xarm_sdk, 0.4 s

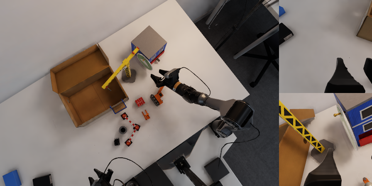R 436 -163 121, 88 24 -41, 3 -89 -45, 61. L 189 373 208, 72 32 -62, 40 -92 -2, 35. Camera 270 65 1088, 13 -9 -99, -56 -83 0
right.set_servo_cartesian([436.2, -163.3, 120.7, -132.5, -52.2, -38.8])
right.set_gripper_position(523)
left.set_servo_cartesian([188.7, 373.2, 207.9, -178.6, -51.9, 22.4])
left.set_gripper_position(302)

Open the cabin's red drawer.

right.set_servo_cartesian([461.7, -238.8, 63.6, -175.1, -55.1, 5.0])
right.set_gripper_position(561)
left.set_servo_cartesian([188.7, 373.3, 208.2, -178.5, -51.9, 22.3])
left.set_gripper_position(305)
